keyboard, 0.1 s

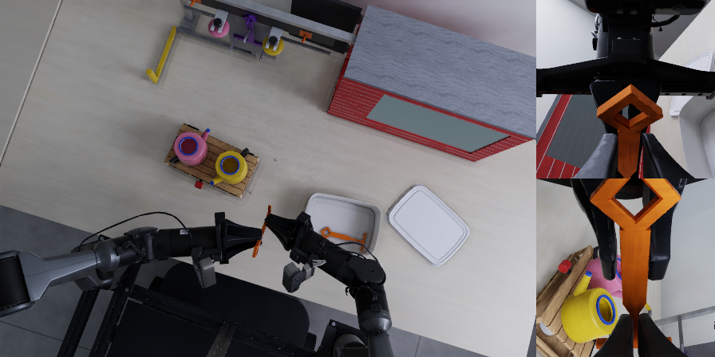R 7 999 34, -81 28 52, 3 -86 51, 4. L -27 981 2, 100 7 7, -2 85 -52, 16. Camera 1232, 0 99 12, 100 0 0

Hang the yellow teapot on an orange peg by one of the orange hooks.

R> x4 L> x16
